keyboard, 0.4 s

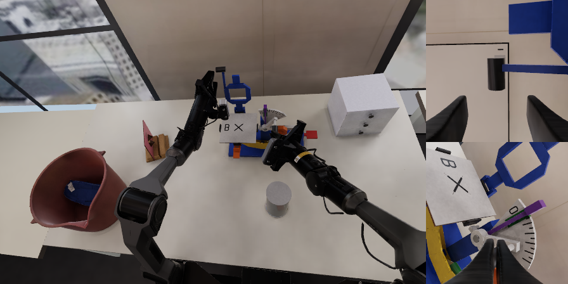R 72 650 405, -39 35 85, 50 -69 52, 0. L -107 558 581, 34 -14 93, 1 99 14, 52. Camera 892, -16 84 52, 98 18 0

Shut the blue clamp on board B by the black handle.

R> d39 f10 s2 k12 e7 j8 L> x1
